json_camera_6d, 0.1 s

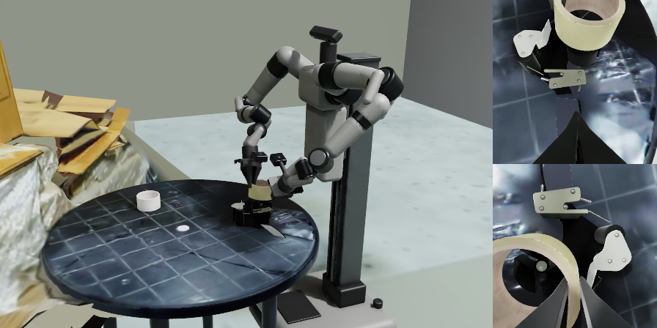R 19 73 1851, 5 100 -6, -93 2 -36, 10. L 98 103 1717, -27 44 86, 93 -13 36, 0. Camera 827, 0 -94 -34
{"right": {"position": [0.019, 0.073, 1.851], "rotation": [0.355, -0.073, -0.932, -0.934, 0.023, -0.358], "gripper": 0.010}, "left": {"position": [0.098, 0.103, 1.717], "rotation": [-0.263, -0.891, 0.370, 0.926, -0.126, 0.355], "gripper": 0.000}}

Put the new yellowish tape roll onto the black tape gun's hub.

{"right": {"position": [0.019, 0.084, 1.857], "rotation": [0.360, -0.068, -0.930, -0.932, 0.019, -0.362], "gripper": 0.000}, "left": {"position": [0.098, 0.103, 1.717], "rotation": [-0.265, -0.890, 0.372, 0.926, -0.126, 0.356], "gripper": 0.000}}
